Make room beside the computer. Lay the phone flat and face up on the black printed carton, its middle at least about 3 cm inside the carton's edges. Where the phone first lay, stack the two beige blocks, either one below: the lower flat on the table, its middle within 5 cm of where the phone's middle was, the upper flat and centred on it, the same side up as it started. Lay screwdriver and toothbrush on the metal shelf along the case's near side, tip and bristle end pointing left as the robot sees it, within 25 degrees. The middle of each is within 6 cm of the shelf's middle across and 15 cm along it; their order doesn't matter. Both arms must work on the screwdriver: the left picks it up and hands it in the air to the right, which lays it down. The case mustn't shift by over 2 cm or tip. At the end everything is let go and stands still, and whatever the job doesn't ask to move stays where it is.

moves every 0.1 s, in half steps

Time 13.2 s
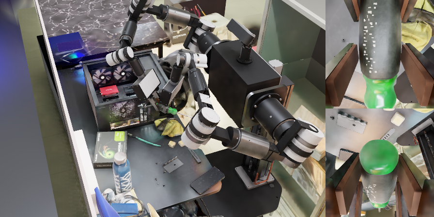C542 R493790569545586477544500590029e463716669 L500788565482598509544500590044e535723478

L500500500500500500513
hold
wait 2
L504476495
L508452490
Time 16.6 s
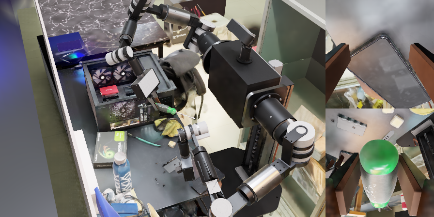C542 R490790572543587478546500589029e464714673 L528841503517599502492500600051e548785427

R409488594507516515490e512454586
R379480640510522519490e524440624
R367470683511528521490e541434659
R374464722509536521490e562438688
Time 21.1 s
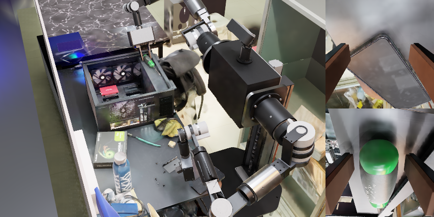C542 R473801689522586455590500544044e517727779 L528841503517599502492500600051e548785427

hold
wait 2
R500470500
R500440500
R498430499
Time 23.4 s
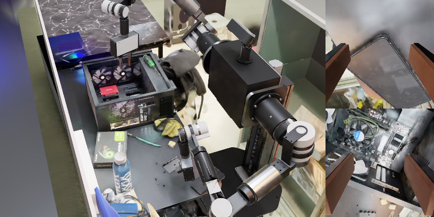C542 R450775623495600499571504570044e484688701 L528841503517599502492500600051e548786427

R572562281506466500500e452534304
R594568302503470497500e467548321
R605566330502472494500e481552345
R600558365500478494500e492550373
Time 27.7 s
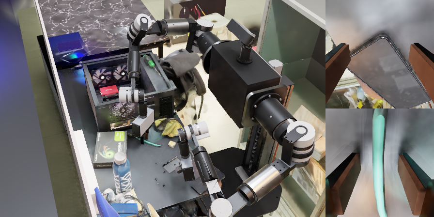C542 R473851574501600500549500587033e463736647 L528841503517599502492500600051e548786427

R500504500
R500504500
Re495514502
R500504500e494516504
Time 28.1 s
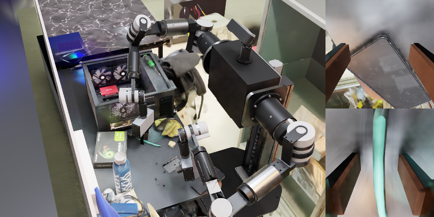C542 R472852574501600500549500587033e462737647 L528841503517599502492500600051e548786427

hold
R500502500
R500502500
R500504500
hold
R500502500
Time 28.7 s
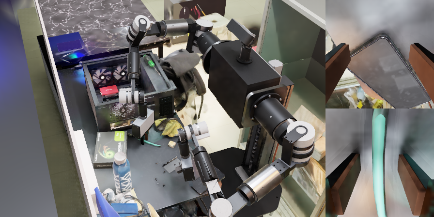C542 R473852574501600500549500587033e462738648 L528841503517599502492500600051e548786427

R500504500
Re495514502
R500500500
hold
R499498502
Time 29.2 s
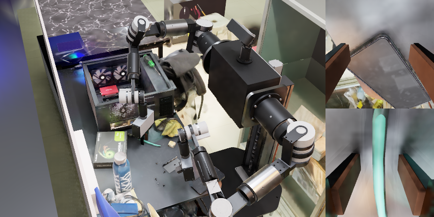C542 R473852574501600500549500587032e461739648 L528841503517599502492500600051e548786427

hold
hold
hold
hold
R500500500500500500469
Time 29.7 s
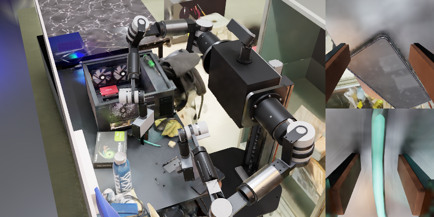C542 R473852574501600499549500587022e461739648 L528841503517599502492500600051e548786427

R500500500500500500469
R500500500500500500490
R500500500500500500494
R500500500500500500494
R500500500500500500494
R500464500500498500494
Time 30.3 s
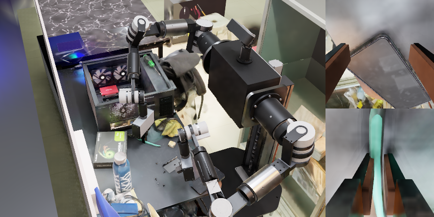C542 R473851574501600500549500587008e461738649 L528841503517599502492500600051e548786427

R502430501
R503406497500488500494
R505394498500478500494
R508392497499470502494
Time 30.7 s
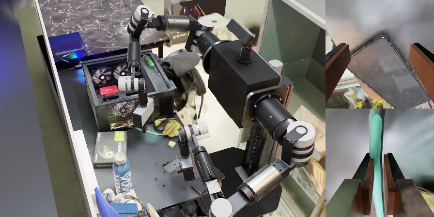C542 R474831574501600500538499593008e464727652 L528841503517599502492500600051e548786427

R508392497499466502494
R510390497498466499494
R510390495498466499494
R510392495500466500494
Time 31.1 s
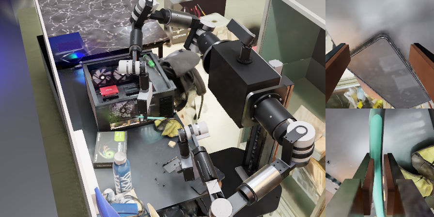C542 R476808574501600501512499599008e467717655 L528841503517599502492500600051e548786427

R510392497500466500494
R510404497497468501494
R508416497497472501494
R503454497500486500494
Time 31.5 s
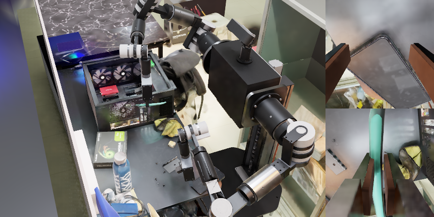C542 R478789573501600500491500600008e471709657 L528841503517599502492500600051e548786427

R501488498
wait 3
Re499500502
R497500507500494500494e499496508
R494500517499488502494e498492516
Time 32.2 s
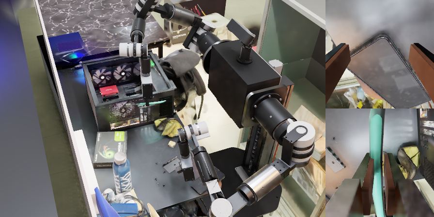C542 R478789574501600500487500599008e471708658 L528841503517599502492500600051e548786427

R488498525500482504494e499488525
R485498533501476503494e499486532
R484498541501472503494e498484540
R484498549500468504494e499480547
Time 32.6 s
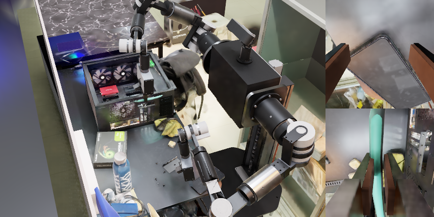C542 R475788582498600501468499595008e471705665 L528841503517599502492500600051e548786427

R484498554500466504494e500478551
R484498560503462503494e501480554
R486500565503458503494e503480559
R488502570503458503494e506478564
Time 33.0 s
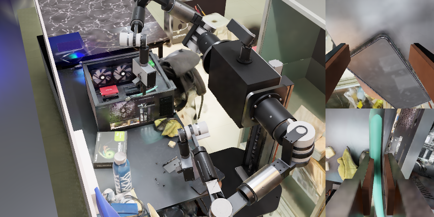C542 R472789595495600502440496580008e471701677 L528841503517599502492500600051e548786427

R491502574504456501494e507480567
R495504575504454500494e511482568
R499506577504454500494e512482571
R503508578503454499494e514484571
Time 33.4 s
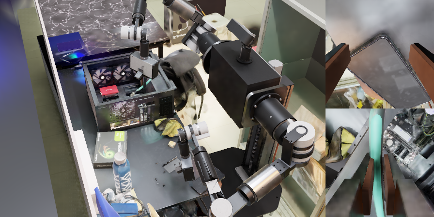C542 R472790612495600503416494554008e474697692 L528841503517599502492500600051e548786427

R508508576503454499494e517486575
R512510575503454499494e518490571
R516512572501454498494e519492569
R519512569501456496494e520494567
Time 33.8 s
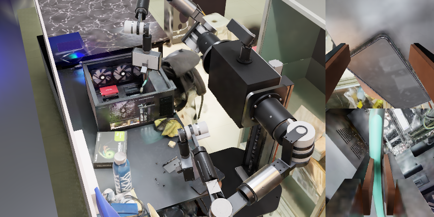C542 R475792628495600502402495520008e477695707 L528841503517599502492500600051e548786427

R521512563501460496494e520498561
R523514558500462496494e519500558
R525512552500464496494e518502554
R523512547500468496494e517502547
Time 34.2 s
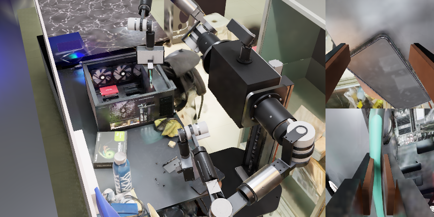C542 R480795640498600502400498491008e481695719 L528841503517599502492500600051e548786427

R521512540499472497494e517502541
R520510533499476497494e514502535
R518508526499482497494e511504528
R513506518499488497494e507502520
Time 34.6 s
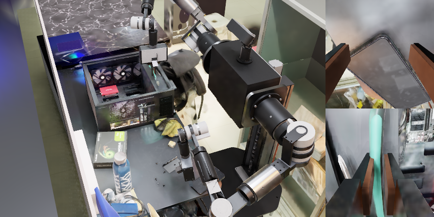C542 R485797646500600501403500475008e484696725 L528841503517599502492500600051e548786427

R507502509500492500494e505502510
R503500503e502500505
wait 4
R500502500
R500504500
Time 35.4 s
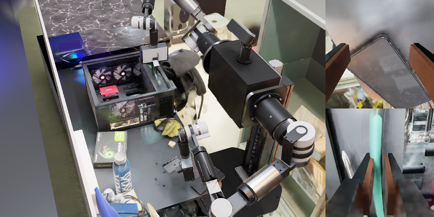C542 R485798647500600501404500473008e484696726 L528841503517599502492500600051e548786427

R500504500
R500506500
R500506500
R500506500
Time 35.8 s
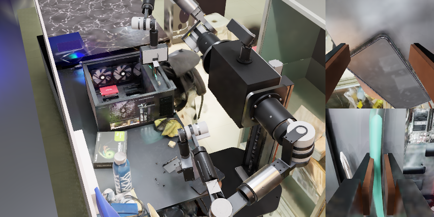C542 R485799647500600501404500473008e484696726 L528841503517599502492500600051e548786427

R500504500
R500504500
R500506500
R500506500e508490497
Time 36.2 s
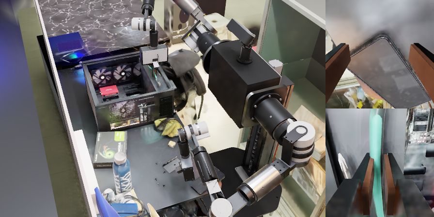C542 R485800647500600501404500473008e484696726 L528841503517599502492500600051e548786427

R500504500e510490497
R499504502
R500504500
R500504500
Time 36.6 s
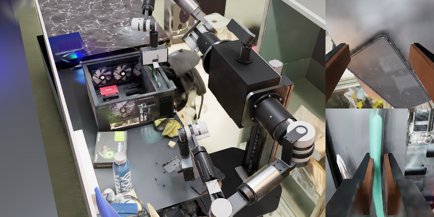C542 R485800647500600501404500473008e484695725 L528841503517599502492500600051e548786427

R500506500
R500506500
R500504500
R500506500
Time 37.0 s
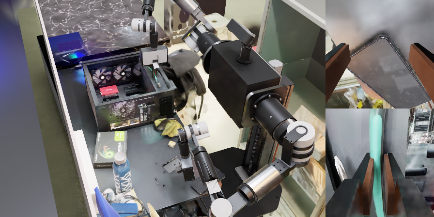C542 R485801647500600501404500473008e484695725 L528841503517599502492500600051e548786427

R500506500
R502504501e508490497
R500504500e510490497
R499504502
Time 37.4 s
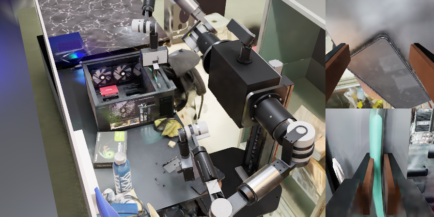C542 R485802647500600501404500473008e485694724 L528841503517599502492500600051e548786427

hold
R500502500
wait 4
R500500500500500500514
R500500500500500500512
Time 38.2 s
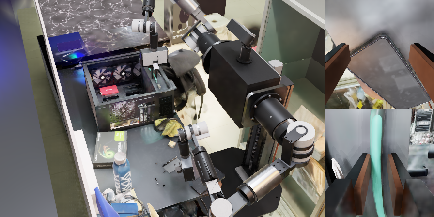C542 R485803647500600501404500473017e485694724 L528841503517599502492500600051e548786427

hold
hold
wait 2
R500474500
R500446500
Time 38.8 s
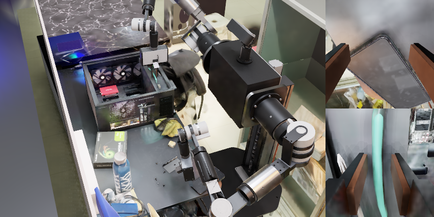C542 R485799647500600501404500473020e486693725 L528841503517599502492500600051e548786427

R499428497
R499420497
R499424497
R499432497
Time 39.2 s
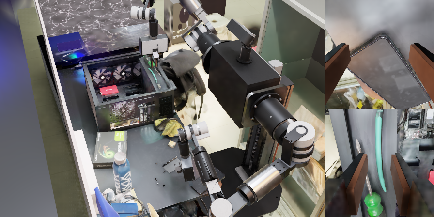C542 R485783647500600501404500473020e491690728 L528841503517599502492500600051e548786427

R498464499
R500492500
hold
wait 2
L501508498500500500505
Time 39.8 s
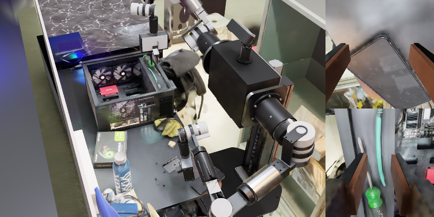C542 R485780647500600501404500473020e493689729 L528841503517599502492500600052e548786427

L501516498500500500505
L501522498
L501526496
L501524498
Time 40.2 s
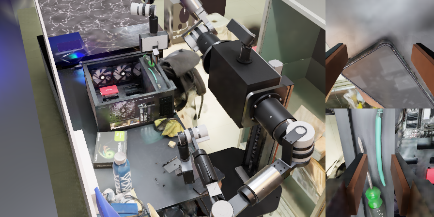C542 R485780647500600501404500473020e493689729 L528846502517599502492500600055e549789427

L501520498
L501518498e507526505
L500518500e506528507
L503516503
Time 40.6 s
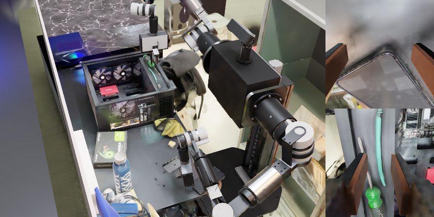C542 R485780647500600501404500473020e493689729 L528850502517599502492500600055e551793427

L504512500
L507506498
L509502499
L508500501
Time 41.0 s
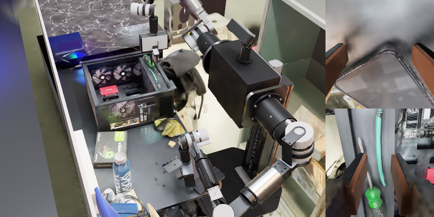C542 R485780647500600501404500473020e493689729 L530851502517599502492500600055e551794427

L510500502
L513500505e504518506
L515500510e503522510
L518502515
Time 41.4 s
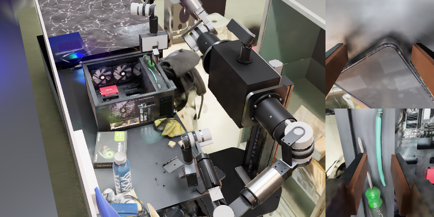C542 R485780647500600501404500473020e493689729 L532851503517599502492500600055e552797428

L518500515
L517500513
L513500511
L506500507
